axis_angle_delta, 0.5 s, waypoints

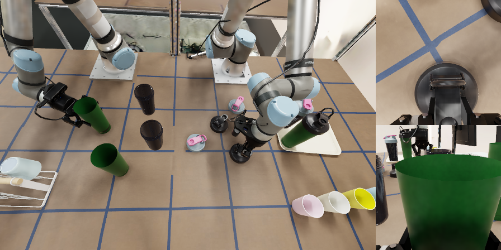R 437 -340 102, 33 91 -26, 94 -34 0, 78. L 569 312 59, 0 0 -100, -87 50 0, 31. Camera 819 15 709, -50 7 -86, 2 100 6

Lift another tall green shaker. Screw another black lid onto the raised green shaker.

right position: -0.2 3.2 5.5; rotation: 0.05 0.06 1.00 3.1; gripper: 3.7
left position: -1.2 -2.5 9.3; rotation: 0.00 0.01 1.00 4.3; gripper: 0.0
